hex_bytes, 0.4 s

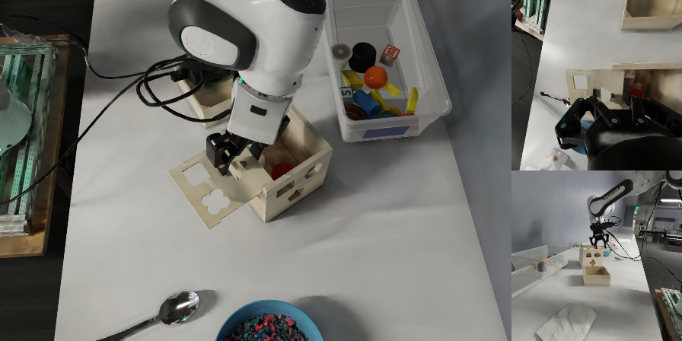R -31 708 372, -22 97 -11, 81 25 53, 61. Camera 842, 0 89 45, 100 0 0

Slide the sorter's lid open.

7F680580780080080050D
